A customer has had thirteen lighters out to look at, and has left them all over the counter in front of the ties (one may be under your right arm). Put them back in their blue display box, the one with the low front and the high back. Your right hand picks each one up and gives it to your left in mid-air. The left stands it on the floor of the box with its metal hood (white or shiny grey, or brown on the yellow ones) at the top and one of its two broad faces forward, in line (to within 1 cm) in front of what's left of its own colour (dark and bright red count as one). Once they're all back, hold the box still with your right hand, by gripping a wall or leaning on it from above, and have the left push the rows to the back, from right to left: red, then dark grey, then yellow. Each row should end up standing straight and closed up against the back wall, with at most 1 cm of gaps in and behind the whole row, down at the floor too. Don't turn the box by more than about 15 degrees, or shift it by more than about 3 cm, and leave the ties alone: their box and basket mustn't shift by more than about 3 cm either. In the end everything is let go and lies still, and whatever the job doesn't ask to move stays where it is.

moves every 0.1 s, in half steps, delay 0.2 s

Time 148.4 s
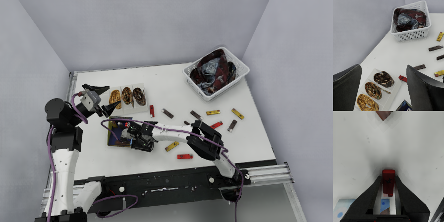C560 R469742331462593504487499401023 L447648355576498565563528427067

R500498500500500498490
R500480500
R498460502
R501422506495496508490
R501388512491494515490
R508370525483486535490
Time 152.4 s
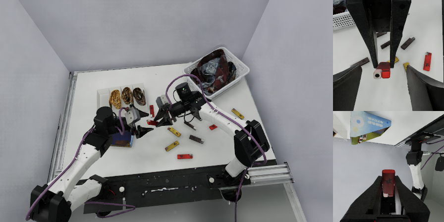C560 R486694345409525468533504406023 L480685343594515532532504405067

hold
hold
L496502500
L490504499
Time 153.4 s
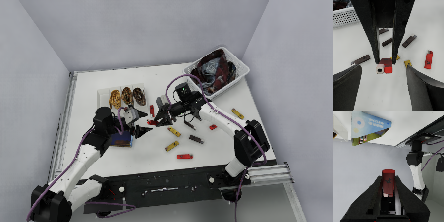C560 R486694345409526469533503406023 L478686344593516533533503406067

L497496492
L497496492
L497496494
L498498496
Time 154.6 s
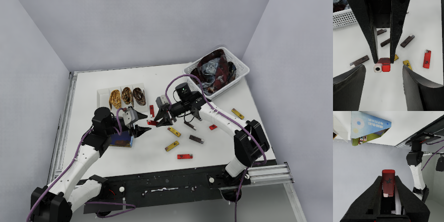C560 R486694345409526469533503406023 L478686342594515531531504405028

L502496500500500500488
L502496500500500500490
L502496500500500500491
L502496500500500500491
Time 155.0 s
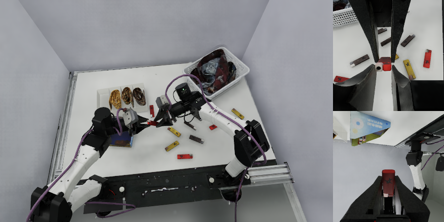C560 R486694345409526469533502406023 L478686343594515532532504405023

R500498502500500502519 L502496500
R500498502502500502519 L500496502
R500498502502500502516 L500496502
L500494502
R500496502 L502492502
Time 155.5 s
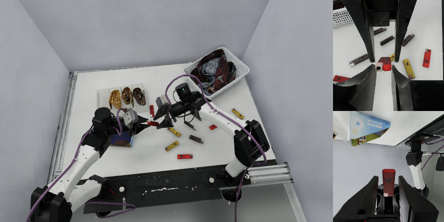C560 R486694345409526469533502406040 L477687342593516532532503405023

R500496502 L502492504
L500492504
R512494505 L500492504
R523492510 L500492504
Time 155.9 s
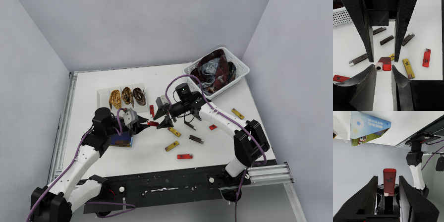C560 R486694345409526469533503406040 L477687342593516532532503405023

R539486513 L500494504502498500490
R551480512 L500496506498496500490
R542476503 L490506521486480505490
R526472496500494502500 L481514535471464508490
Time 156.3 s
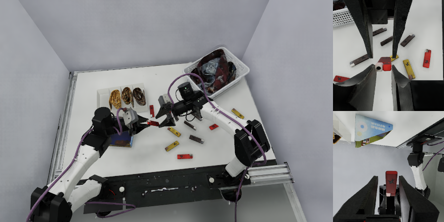C560 R490695348408527471530502405040 L477686343593516532532504405023

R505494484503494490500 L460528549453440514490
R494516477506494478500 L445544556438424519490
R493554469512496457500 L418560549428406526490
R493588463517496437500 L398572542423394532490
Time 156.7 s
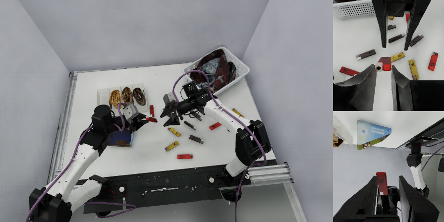C560 R494696348409530471531501405040 L474685348584524548551495414023

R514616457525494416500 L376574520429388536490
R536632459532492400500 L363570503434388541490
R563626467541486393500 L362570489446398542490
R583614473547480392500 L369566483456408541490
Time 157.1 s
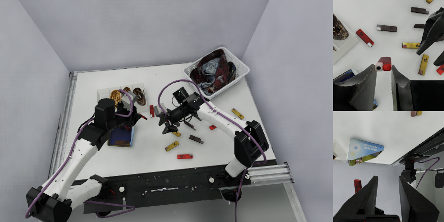C560 R491708339424558471535500406040 L462689353550552569585485450023

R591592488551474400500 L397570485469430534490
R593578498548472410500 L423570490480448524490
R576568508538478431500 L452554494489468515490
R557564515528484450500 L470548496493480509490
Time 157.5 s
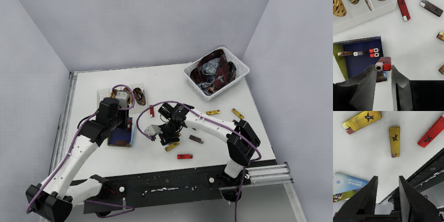C560 R500723333461590480546501411040 L448695352515568571599494485023

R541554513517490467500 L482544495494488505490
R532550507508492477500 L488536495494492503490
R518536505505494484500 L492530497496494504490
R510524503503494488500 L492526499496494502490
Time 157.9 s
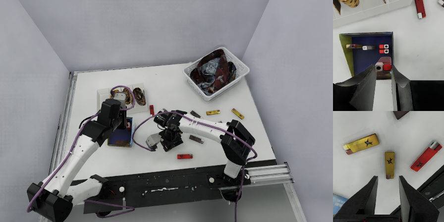C560 R505730334478597489550501414040 L446698351509570571600497491023

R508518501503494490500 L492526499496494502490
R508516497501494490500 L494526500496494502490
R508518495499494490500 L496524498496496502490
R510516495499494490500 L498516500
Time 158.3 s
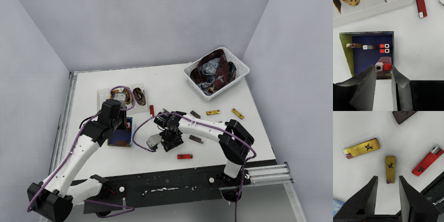C560 R505731335478597490550503414040 L445699351508570571600498492023

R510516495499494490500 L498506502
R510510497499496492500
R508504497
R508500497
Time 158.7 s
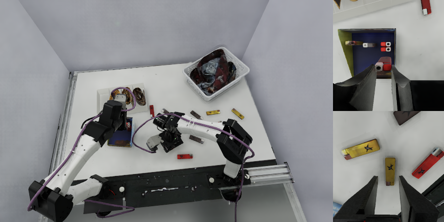C560 R506733335481598490553502415040 L445701351506571570600498493023

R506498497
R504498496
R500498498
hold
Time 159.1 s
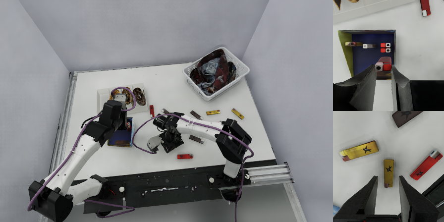C560 R507733334483598489553500415040 L445701351506571570600498493023

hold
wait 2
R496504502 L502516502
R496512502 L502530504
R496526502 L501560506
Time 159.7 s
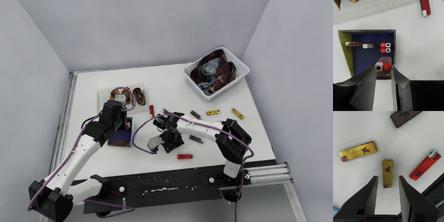C560 R507733334483598489553500415040 L445701351506571570600498493023

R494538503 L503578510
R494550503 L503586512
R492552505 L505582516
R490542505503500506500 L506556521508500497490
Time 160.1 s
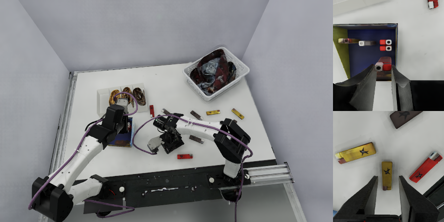C560 R507737334485598488553498415040 L444714349505574567600500493023

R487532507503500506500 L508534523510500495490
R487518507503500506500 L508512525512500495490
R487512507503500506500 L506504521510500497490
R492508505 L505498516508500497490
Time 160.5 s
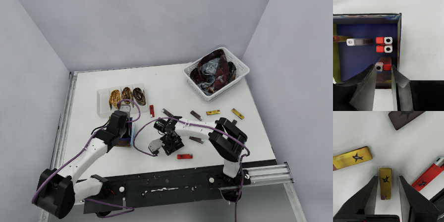C560 R507742334485598488553498415040 L444724350505574567600499493023

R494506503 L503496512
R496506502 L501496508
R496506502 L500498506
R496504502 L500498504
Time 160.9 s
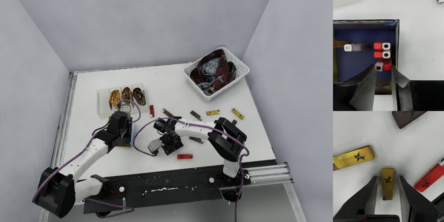C560 R507743334484598489553500415040 L445724351506572569600498493023

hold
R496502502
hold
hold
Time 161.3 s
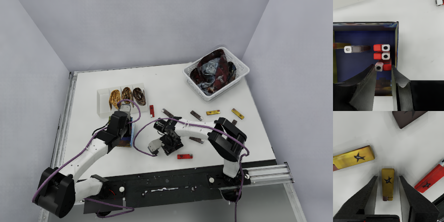C560 R507743334483598489553500415040 L445724352506571570600498493023

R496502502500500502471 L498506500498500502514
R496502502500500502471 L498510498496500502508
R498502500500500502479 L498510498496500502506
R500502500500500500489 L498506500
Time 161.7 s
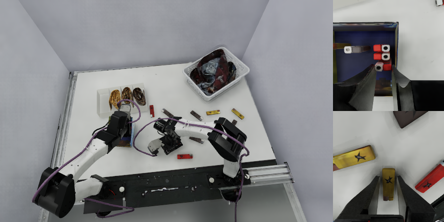C560 R506743334483598490553500415023 L445724352506571570600498493033

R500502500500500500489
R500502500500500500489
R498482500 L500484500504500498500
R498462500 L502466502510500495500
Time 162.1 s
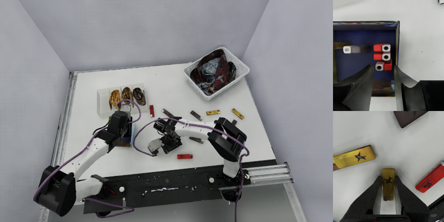C560 R506743334483598490553500415023 L445725352506572569600498494030

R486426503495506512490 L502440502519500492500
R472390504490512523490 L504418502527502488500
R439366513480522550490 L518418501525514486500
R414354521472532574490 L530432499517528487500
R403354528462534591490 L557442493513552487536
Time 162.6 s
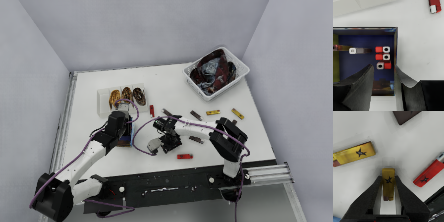C560 R503736334477596487552501414023 L445716352509564577600494493030

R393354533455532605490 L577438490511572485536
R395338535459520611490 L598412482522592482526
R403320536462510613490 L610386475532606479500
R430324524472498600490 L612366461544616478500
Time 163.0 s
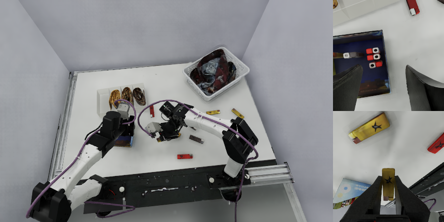C560 R493721341438576479533501406023 L451712351530561573595489470066

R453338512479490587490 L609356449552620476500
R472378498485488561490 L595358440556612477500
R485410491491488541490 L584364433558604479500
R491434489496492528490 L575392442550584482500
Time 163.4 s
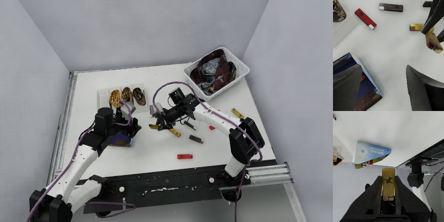C560 R486704346414543474530503405023 L463699348568545558569488428066

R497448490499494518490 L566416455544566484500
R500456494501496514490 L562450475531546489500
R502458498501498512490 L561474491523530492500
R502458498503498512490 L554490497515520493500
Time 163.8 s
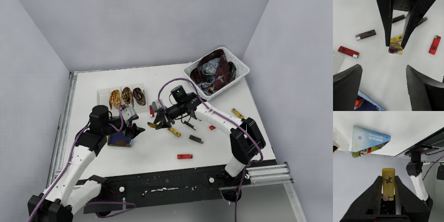C560 R484701345412537470533502405023 L470689343586531541544499410066

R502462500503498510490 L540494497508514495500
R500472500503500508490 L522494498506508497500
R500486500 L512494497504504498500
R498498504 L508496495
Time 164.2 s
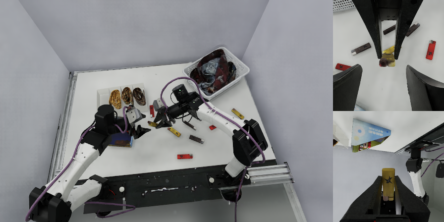C560 R485696344410532470533505406023 L477689344589527536536503407066

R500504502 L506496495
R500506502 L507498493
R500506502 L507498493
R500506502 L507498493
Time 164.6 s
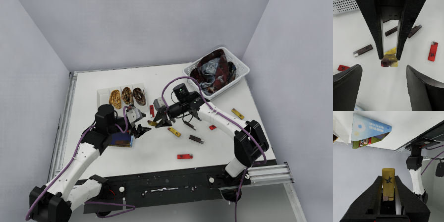C560 R485695345410531470533505406023 L477688344589527537537504407066

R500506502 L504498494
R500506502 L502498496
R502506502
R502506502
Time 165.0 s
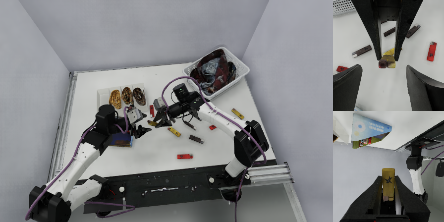C560 R485695345410531470533505406023 L477688344590527536536504407066

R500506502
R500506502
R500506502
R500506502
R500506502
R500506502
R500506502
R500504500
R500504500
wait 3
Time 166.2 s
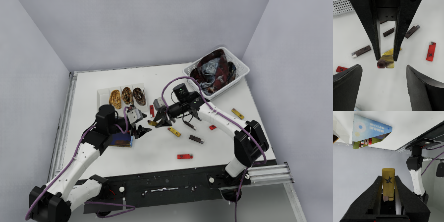C560 R485696345410532471533505406023 L478688343590526535535504406066

hold
L502498498
L504494496
L506492497
L508490497
L504492500
L502492504
L498492506
L498492506
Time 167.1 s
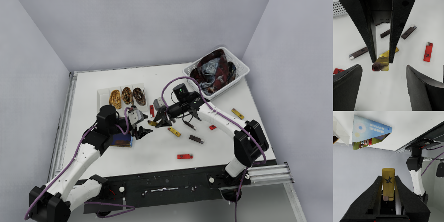C560 R485696345410532471533505406023 L479688342591526533534504406066

L498492506
L498492506
L498492506
L500492506
L500492504
L500494502
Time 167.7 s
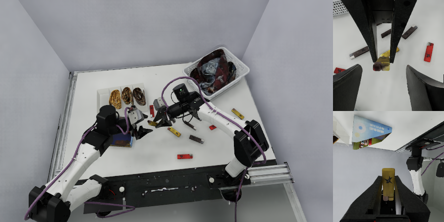C560 R485696345410532471533505406023 L479688343590526535535504406066

L500498500
hold
hold
hold
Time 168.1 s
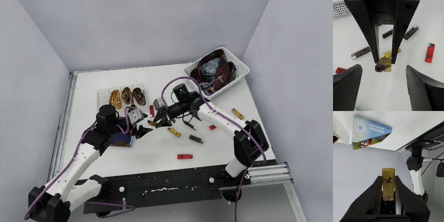C560 R485696345410532471533505406023 L479687343590526535536504407066

hold
L500500500500500500460
L500500500500500500460
L500500500500500500460
L500500500500500500485
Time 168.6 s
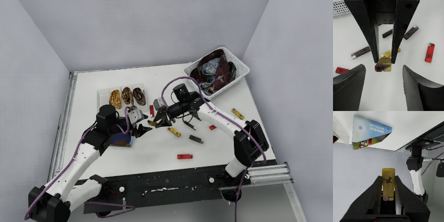C560 R485696345410532471533505406023 L479687343590527535536504407028

L500500500500500500489
L500500500500500500490
L500500500500500500491
L500500500500500500491
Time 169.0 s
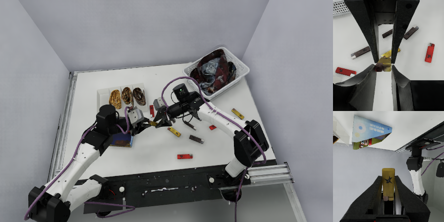C560 R485696345410532471533505406023 L479687343590527535536504407023

R500500500500498500519
R500500500500498500519
R500500500498500500516
hold
R500496498
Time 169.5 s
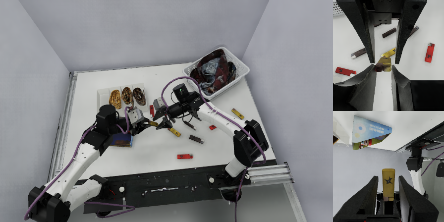C560 R485696345410532471533505406041 L479687343590527535536504407023

R500496498
R500496498
R512492503
R523488508500498500500
R539482513 L498500504498498500490
R549472516 L493500507498496502490
R539468511 L467506529490476505490
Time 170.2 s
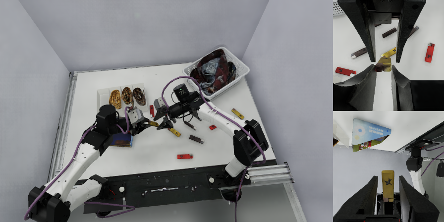C560 R487697346410533471532503405041 L479687343590527535536504407023

R526470502504496504500 L444512549481458510490
R514492499497504492500 L400524572469432515490
R508508501490512479500 L364534585458414521490
R511536509482528456500 L331544576450398524490
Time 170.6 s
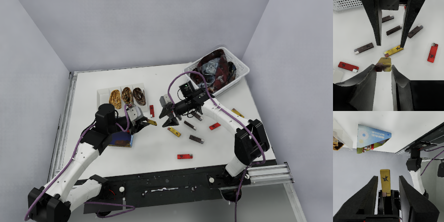C560 R492697348411534471531501405041 L473686347583531546548500412023

R515562517473542436500 L310554560444390527490
R526590520467560415500 L305560532444390527490
R541606519466572403500 L305562510446392528490
R560604521473584395500 L330570494452408524490
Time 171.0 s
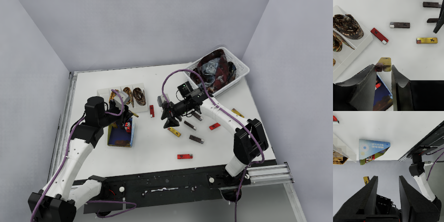C560 R493703349417551478517486402041 L449688358549550571584493447023

R572592524481590394500 L355574486458422521490
R576572528494588401500 L403574488471446516490
R580558529504586408500 L440566495481466510490
R572554528510574423500 L470552498489482507490
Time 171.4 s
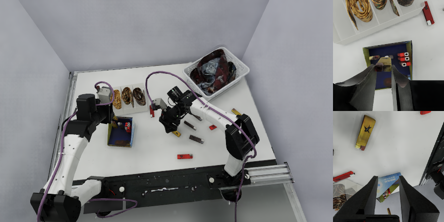C560 R500719350446584493472474407041 L428695357513567573599496486023

R564552527515564435500 L480548498490490503490
R544550526516544455500 L486538501494494503490
R530548523514530471500 L488530503496496502490
R519536516511518483500 L488528503496496502490
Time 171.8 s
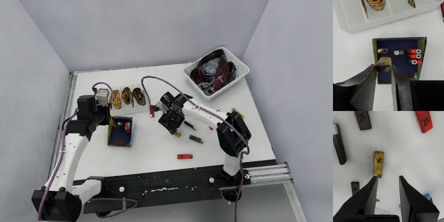C560 R508728351476597507441491420041 L426698356508570571600497491023

R513530511509510489500 L488526503496496502490
R507520509509506493500 L490526503496496502490
R503512508508504495500 L490524503
R503510506506502495500 L494516501
